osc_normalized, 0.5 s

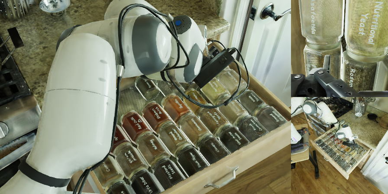R 712 -338 -66, 30 -37 -88, -44 76 -48, 78. Camera -213 -115 852, 67 -1 -74, -1 -100 0

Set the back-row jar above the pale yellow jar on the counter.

[0.168, 0.090, -0.045, 0.000, 0.000, 0.000, -0.78]
